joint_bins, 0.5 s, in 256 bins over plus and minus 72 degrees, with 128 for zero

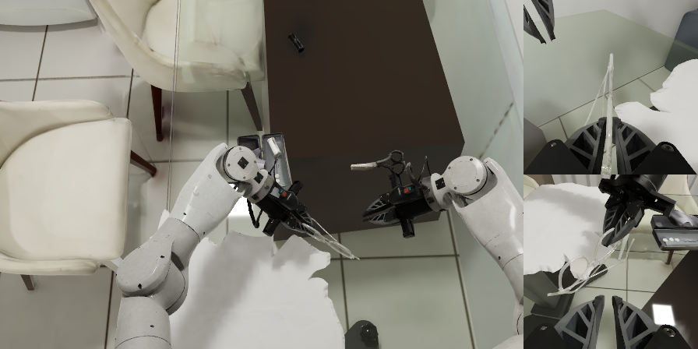R joints -16 -29 0 -72 44 -9 74, 424 -224 109, -8 74 -67, 100 9 -1, 11. L joints 26 -81 -17 -41 -27 -11 -85, 415 -86 67, -46 -68 -57, -83 56 0, 5. Camera 72 13 1181, 40 1 -92, -3 -100 -2

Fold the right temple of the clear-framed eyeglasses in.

128 128 128 127 128 128 128 124 133 145 129 107 121 152 162 0
